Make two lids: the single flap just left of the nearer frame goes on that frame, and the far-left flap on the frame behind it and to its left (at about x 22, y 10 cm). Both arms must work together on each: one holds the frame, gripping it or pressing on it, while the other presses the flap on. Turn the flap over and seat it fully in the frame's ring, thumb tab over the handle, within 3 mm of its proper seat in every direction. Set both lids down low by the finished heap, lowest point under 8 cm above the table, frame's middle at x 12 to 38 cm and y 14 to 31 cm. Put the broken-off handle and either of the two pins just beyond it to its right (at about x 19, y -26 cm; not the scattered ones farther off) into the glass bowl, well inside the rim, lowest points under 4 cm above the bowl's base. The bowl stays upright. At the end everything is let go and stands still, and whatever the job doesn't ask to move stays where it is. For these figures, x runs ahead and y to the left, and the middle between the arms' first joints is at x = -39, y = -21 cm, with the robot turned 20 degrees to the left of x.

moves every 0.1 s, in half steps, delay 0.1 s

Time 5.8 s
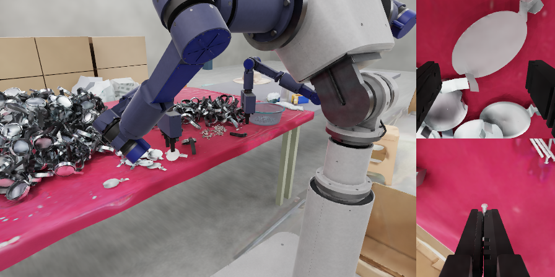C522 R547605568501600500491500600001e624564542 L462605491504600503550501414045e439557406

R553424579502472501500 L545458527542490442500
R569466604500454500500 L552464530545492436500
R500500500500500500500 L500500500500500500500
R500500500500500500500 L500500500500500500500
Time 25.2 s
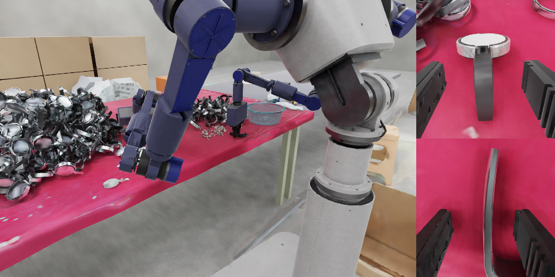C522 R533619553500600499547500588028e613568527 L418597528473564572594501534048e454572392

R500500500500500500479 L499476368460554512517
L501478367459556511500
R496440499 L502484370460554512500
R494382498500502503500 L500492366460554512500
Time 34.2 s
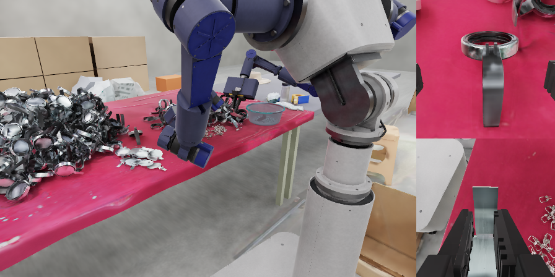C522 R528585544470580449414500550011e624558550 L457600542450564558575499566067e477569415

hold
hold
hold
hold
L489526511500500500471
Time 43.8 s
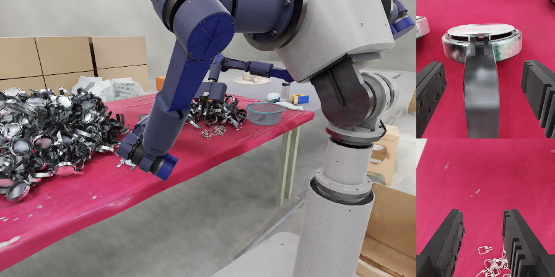C522 R493589539476582449414506551022e590541544 L435606541473562574594499535041e454569400

L511450460
L509472479
L502494494
hold
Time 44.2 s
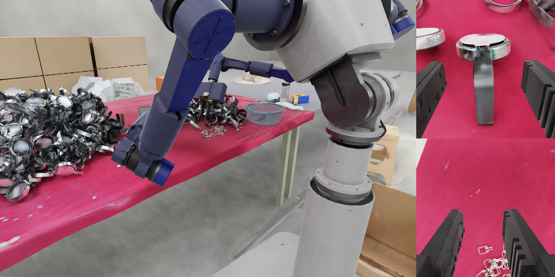C522 R493589539476582449414506551022e590541544 L437597535473562574594499535041e453570395

hold
hold
hold
hold
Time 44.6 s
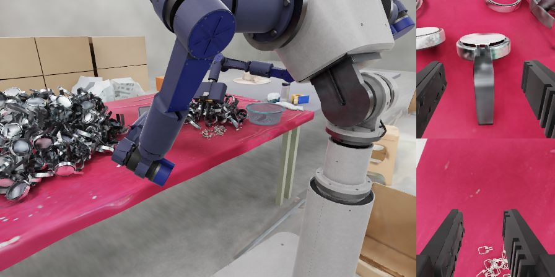C522 R493589539476582449414506551022e590541544 L437598535473562574594499535041e453570395

hold
hold
hold
hold
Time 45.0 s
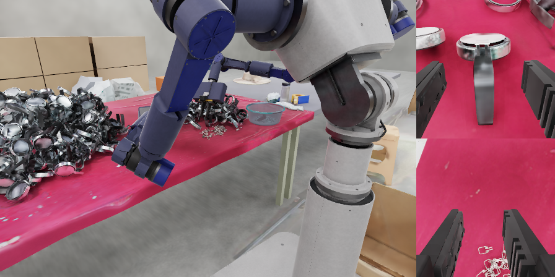C522 R493589539476582449414506551022e590541544 L437598535473562574594499535041e453570395

hold
hold
hold
hold
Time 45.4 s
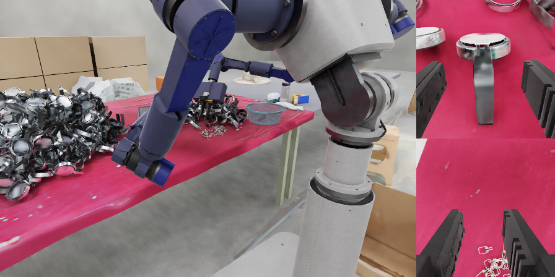C522 R493589539476582449414506551022e590541544 L437598535473562574594499535041e453570395

done
